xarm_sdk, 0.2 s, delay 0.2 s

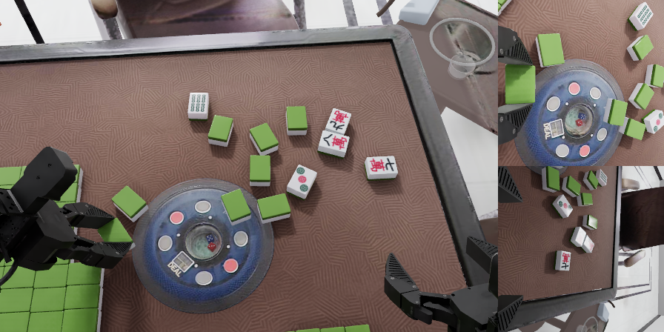R 369 -229 122, 80 13 -58, 15 -99 -1, 108. L 439 219 59, 27 -42 -87, -83 -55 0, 49. Camera 161 28 752, 49 -3 -87, -7 -100 0
right.set_servo_cartesian([369.3, -229.2, 121.7, -178.8, -54.5, 7.4])
right.set_gripper_position(850)
left.set_servo_cartesian([439.3, 218.8, 59.0, 179.7, -29.9, -56.4])
left.set_gripper_position(385)

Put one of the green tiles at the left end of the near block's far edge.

left.set_servo_cartesian([436.6, 216.9, 72.5, 180.1, -30.2, -59.0])
left.set_gripper_position(53)
